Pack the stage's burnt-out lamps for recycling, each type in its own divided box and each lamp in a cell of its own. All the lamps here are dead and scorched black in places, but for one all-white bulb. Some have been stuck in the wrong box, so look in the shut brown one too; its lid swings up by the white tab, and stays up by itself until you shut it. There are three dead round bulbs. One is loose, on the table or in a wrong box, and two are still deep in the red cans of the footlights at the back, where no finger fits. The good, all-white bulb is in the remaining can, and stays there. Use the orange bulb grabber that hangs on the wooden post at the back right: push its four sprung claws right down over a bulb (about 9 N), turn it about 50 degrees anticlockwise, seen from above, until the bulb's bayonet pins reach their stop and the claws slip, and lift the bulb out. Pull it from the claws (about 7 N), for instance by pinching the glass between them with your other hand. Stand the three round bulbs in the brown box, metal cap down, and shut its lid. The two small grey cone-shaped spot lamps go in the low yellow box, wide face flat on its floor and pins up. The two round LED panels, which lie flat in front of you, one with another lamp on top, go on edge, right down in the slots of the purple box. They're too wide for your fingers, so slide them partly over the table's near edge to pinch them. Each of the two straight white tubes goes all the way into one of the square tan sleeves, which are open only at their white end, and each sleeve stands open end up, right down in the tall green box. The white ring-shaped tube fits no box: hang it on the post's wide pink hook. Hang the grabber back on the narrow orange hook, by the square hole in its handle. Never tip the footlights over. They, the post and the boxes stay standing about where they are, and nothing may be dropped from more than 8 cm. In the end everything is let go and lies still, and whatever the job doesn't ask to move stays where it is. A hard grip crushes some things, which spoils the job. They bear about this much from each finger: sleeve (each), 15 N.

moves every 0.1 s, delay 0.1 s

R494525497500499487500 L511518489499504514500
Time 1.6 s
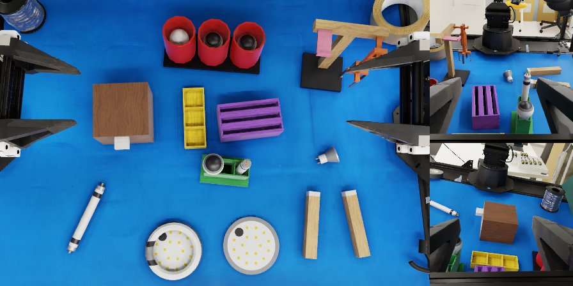C579 R552616286400503498497479598062 L466617286600502501501497400062

R489549493500498473500 L522537478499508528500
R491567491500497463500 L525546472500509536500
R496568490499497461500 L522547472501507537500
R505566490500497461493 L515546478503504536493
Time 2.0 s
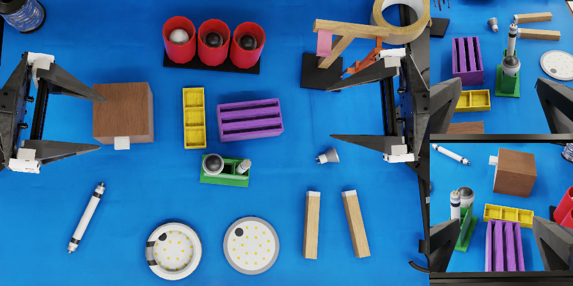C579 R551641283412546495485483598061 L473637277588547491494493400061

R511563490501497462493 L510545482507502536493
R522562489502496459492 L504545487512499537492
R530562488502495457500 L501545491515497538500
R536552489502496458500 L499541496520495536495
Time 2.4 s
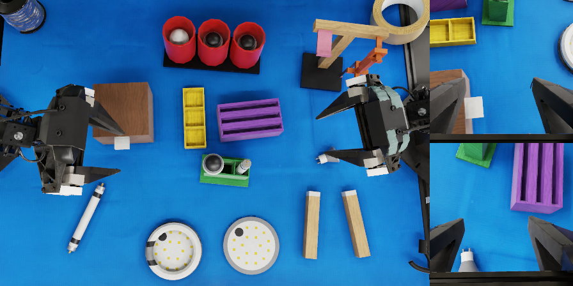C579 R560665280447584493474492596052 L473657272555584501496504400052

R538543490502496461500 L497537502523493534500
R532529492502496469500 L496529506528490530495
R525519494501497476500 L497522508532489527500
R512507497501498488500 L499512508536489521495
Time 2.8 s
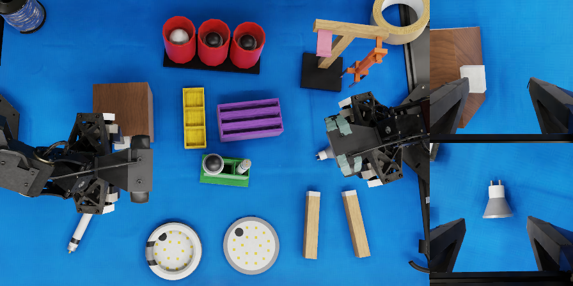C579 R571676278480598494470499595052 L471669273520593531500531405047

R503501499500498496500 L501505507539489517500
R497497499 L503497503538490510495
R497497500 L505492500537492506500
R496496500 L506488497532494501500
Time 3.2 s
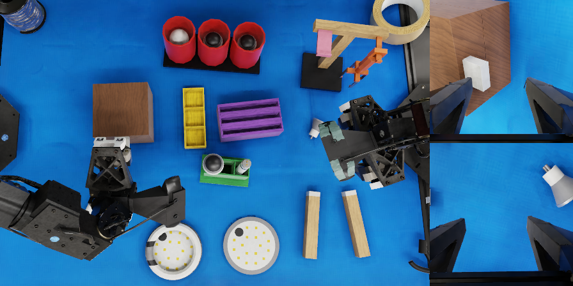C579 R573677277485599494468501595052 L470673275497571570499570429042

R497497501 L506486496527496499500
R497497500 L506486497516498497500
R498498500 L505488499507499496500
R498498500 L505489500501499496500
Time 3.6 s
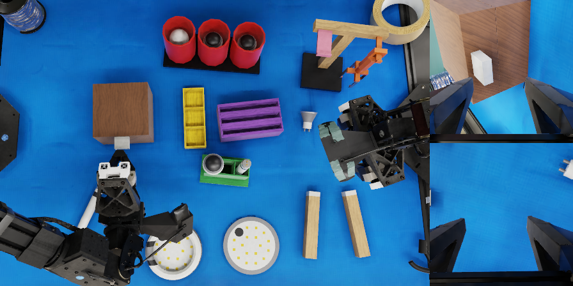C579 R572677277484599494468500595052 L470672274494552585499585447042

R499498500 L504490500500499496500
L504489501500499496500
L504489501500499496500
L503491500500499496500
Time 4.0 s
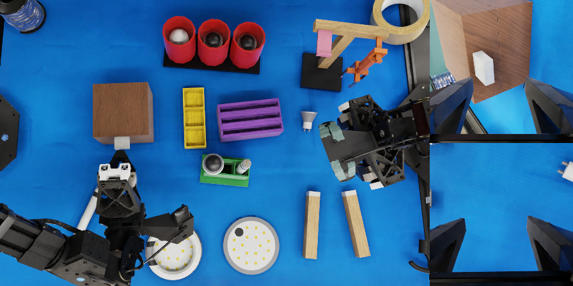C579 R572676277484598494467500595052 L471671274494552585500586448042

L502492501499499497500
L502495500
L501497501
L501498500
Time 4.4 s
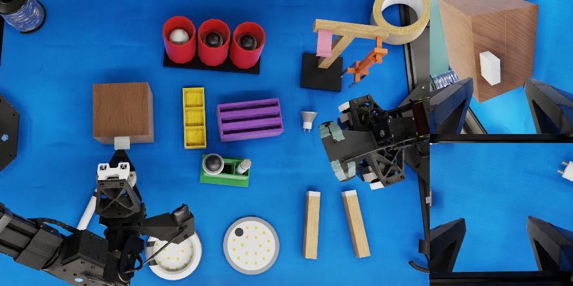C579 R572676277484598494467500595052 L471670274495553585502585447042

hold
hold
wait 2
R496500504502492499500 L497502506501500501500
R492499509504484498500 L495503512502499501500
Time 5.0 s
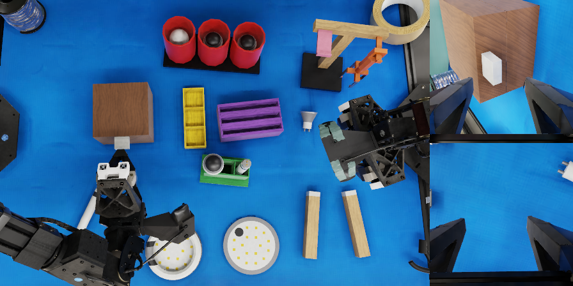C579 R571676278484599494461499592052 L471670274495553585502585447042

R490499513505480497500 L494505518
R490500514505479497500 L493507521
R490500514505479497500 L495508519
R490500515504479497500 L496507517
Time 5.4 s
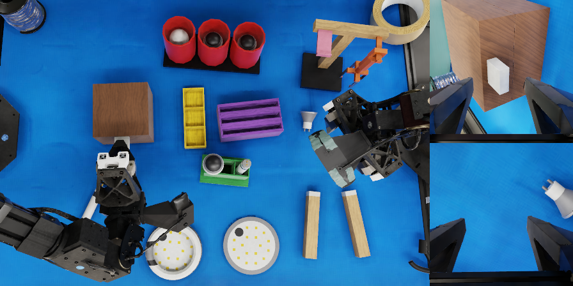C579 R568675281488599496440495580052 L471671279494552585503585448042

R490500516504478497500 L497502513499500500500
R491500516504479497500 L498497510497501499500
R491500515503479497500 L498490508495501499500
R491500516502478496500 L497487509494501501500
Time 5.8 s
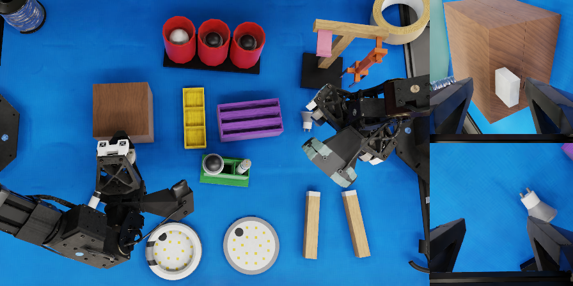C579 R564675287492600498418494556052 L471669283496556583504583444042

R492501517502478496500 L496482512490500501493
R493501517502479496500 L495479515486500501493
R493501516501479496500 L494478519482499501491
R493501517501479496500 L494478522481499501494
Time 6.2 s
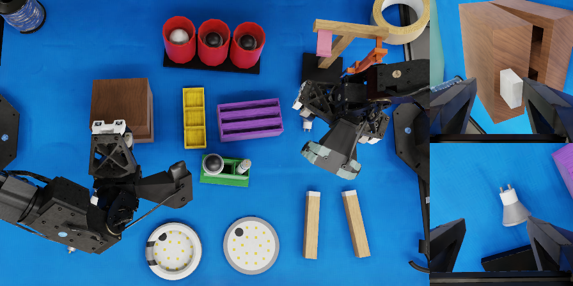C579 R561675293496600499405497531052 L471660288497570571504571430033

R494501518501479496500 L494480525480499501493
R494502518500478496500 L495482527480500500495
R497502512500486497500 L494488528479500500495
R500501506500495499500 L495491528478500500500
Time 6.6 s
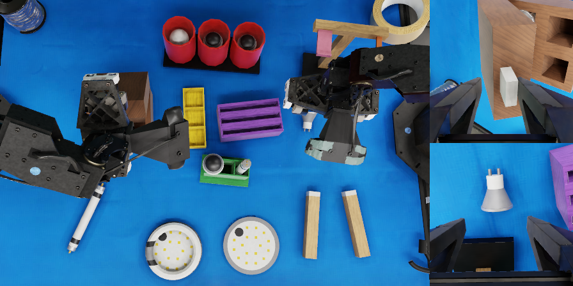C579 R559676298499600499400500509052 L470652297497586552505552414026

L495497529478499500500
L496499529478499500500
L499502529479500500500
L501503528479500499500
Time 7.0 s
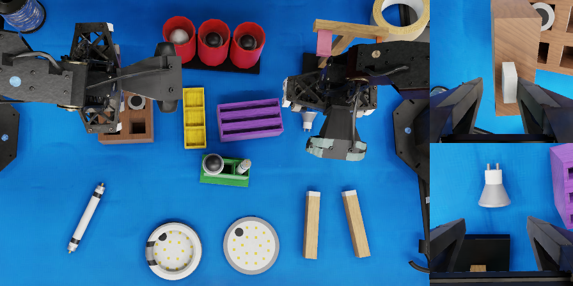C579 R558676298499600499400500509052 L467651307496595531505531405025

L503505526481499498500
L503507523484499498500
L504508515488500499500
L504509511491500500500
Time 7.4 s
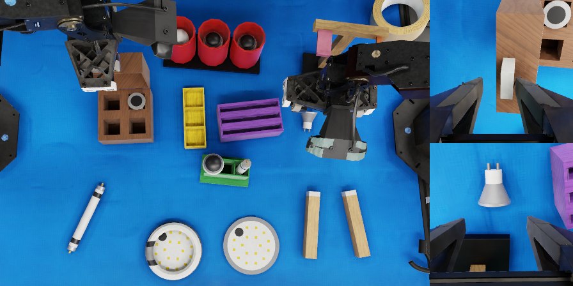C579 R558676298499600499400500508052 L466651317499599512507512401025

L505509509492501500500
L505509509493501500500
L504508507494500500500
L504508506495500500500
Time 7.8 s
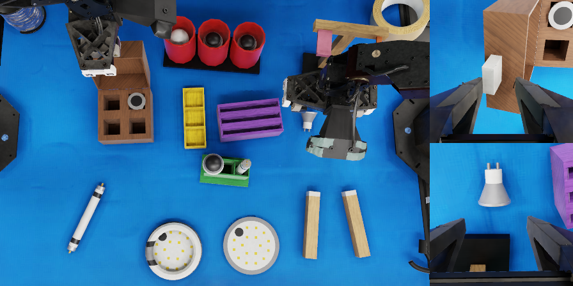C579 R558676298499600499400500508052 L466652320499600506507506400025

L504508505495501501500
L504508506495501501500
L504508507495500500500
L504508505496500500500
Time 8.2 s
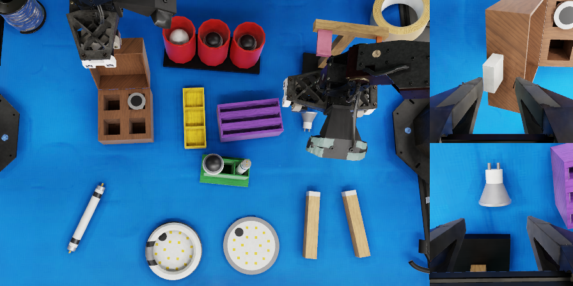C579 R559676298500600499400500508052 L466653322499600502507502400025

L504507503
L505506500
L505506499
L505506499
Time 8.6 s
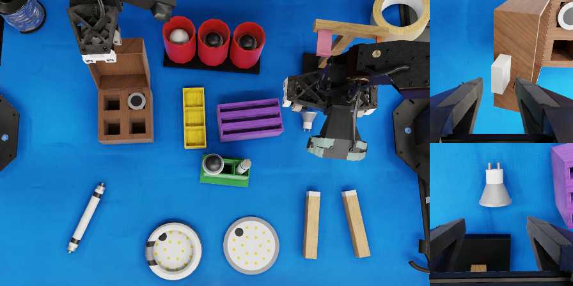C579 R559676298500600499400500508052 L466653323499600501507501400025

L505506499
L503505499
L502503499
hold
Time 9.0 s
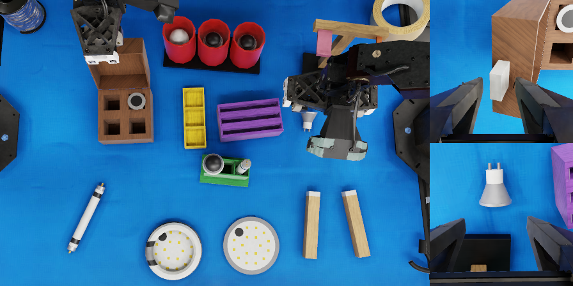C579 R559676298500600499400500508052 L467655323499600500507500400025

hold
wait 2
R503506499499500498500 L501485500
R504510499 L500472500
R506513499499500497500 L499467500
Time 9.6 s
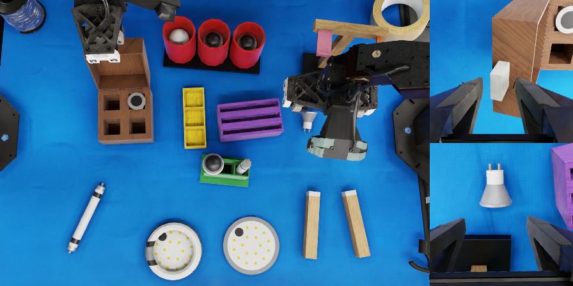C579 R559677297500600499400500508052 L468652323498600499506500400025

R505511500 L499473499
R504514500 L499484499
R503517500500499498500 L499491500
R503518500 L499494500
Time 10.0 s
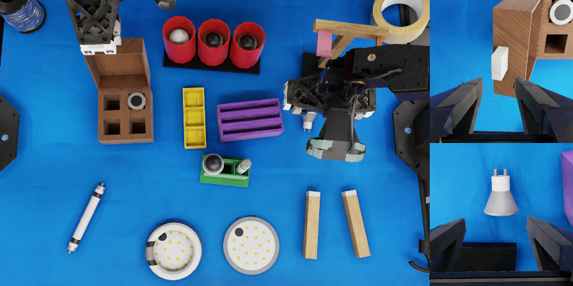C579 R560681297502600498400502508052 L468646323498600499506499400025

R502516500 L499495499
R501513500 L499495499
R501512500 L499495500
R501511500 L499496500
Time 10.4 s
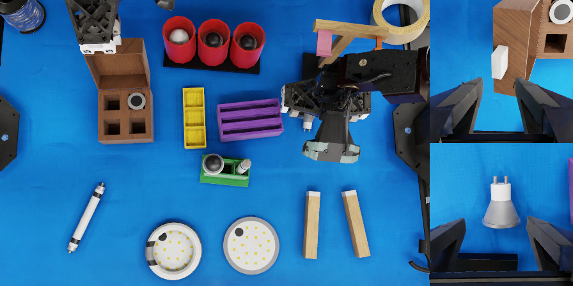C579 R560685297502600498400502508052 L467646323498600500506500400025

R501508499 L500498500
R498505500501499501500
R496503501501499502500
R497503500
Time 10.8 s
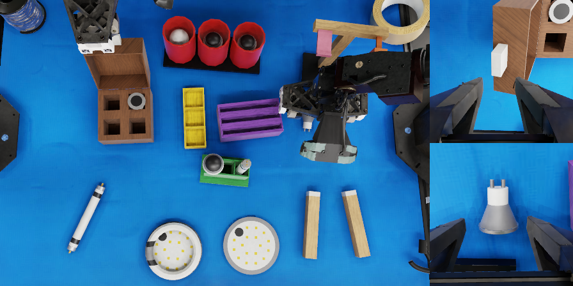C579 R559686298500600499400500508052 L467645323499600500506500400025

R500503499
R502503499500500500494
R502502500500500499494
R501502499500500499489
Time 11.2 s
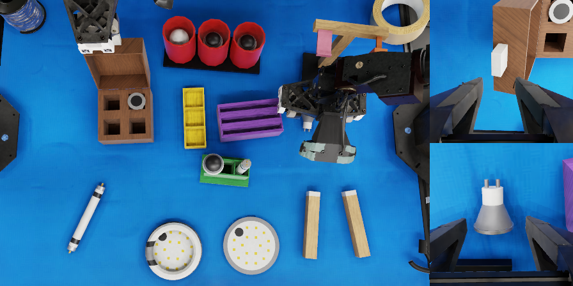C579 R559687298499600499400499508047 L467645323499600500506500400025

R501502499500499499489
R500501500500500500489
R500500500500500500489
R501500500500500500489
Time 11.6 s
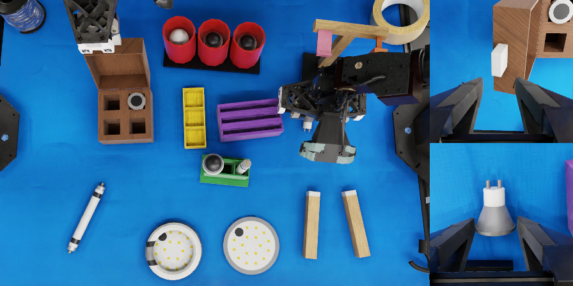C579 R559687298500600499400500508032 L467645323499600500506500400025

R500500500500500500489
R500500500500500500494
R500500500500500500494
R500500500500500500494
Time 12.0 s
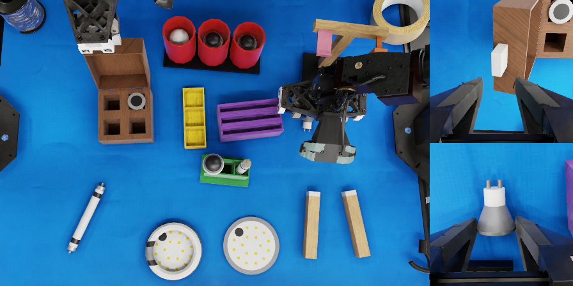C579 R559687298500600499400500508032 L467645323499600500506500400025

R500500500500500500504
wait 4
R496489501501500503500 L516498494502501495500
R490477501501500505500 L533496488504501490500
R484462501501509510500 L556492473505502483504
R477451500501519514500 L570490461505503479500
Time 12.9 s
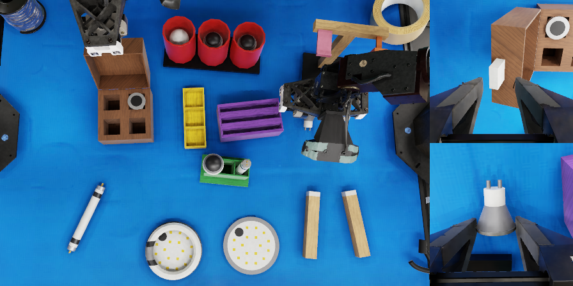C579 R558682298496600500401496511032 L477643320510599504507504400026

R465453500500527522500 L574487451503504477506
R456460499499530528500 L573484445501504476500
R452465498496531532500 L563483443498504477505
R451466496492530534500 L556482443497504479500
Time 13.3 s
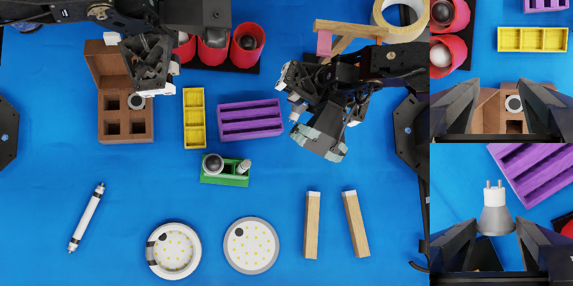C579 R546669298469595504417471547032 L501637303538592506504505400032

R455467494488528534500 L542485453496503484500
R459468492485527533500 L532489462497503488500
R463472491481525533500 L518495479498501493500
R466476489480522533500 L509499491499500497500
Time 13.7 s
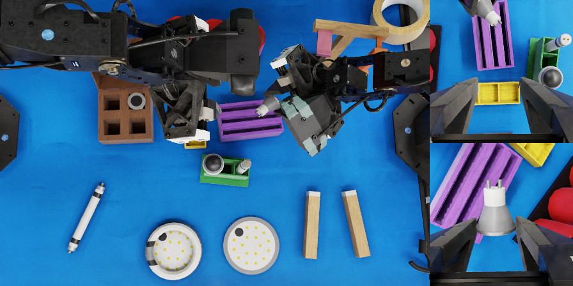C579 R531659296437578505454457578032 L513631289553585501501501400034

R471475489477520532500 L504503498
R474475486475517531500 L503502499
R480473484472514530500 L503503499
R484471483471510530500 L503503499
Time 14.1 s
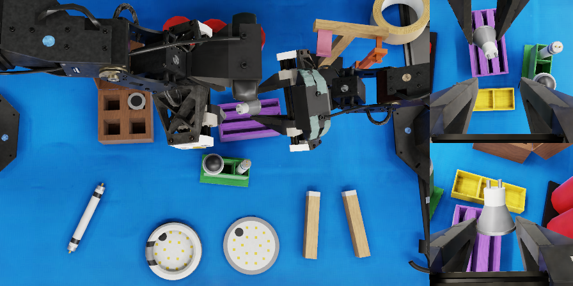C579 R523652292415552503489476596032 L514631288554584501501500400034

R489477485476506525500 L502503500
R492484488481503520500
R496492493490501511500
R498495496496500506500
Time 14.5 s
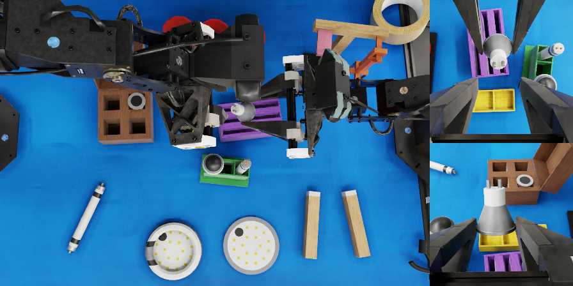C579 R520646288405530499499499600032 L514632288553584501502500400034

R499498497
R498497497
R498498498
R498497498
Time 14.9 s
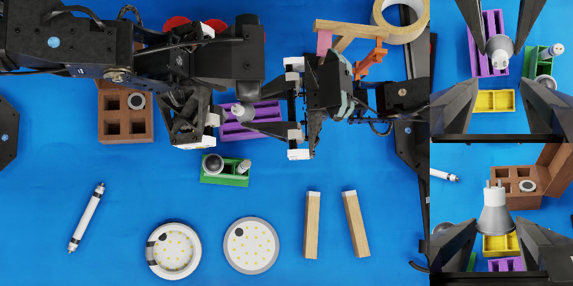C579 R520646288404529499499500600032 L514632288554584501502500400034

R499497498
R499498499
hold
hold
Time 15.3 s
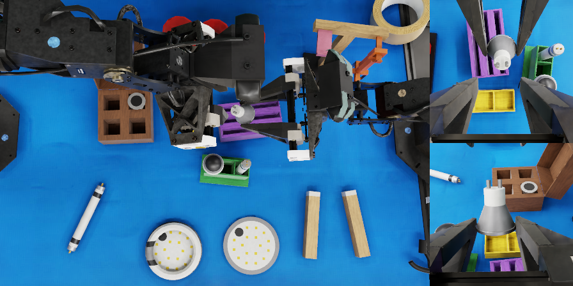C579 R520645287404529498498500600032 L514632288554584501502500400034

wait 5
L503506499
L506512498500501501500
L508515498
L508515498500501502500
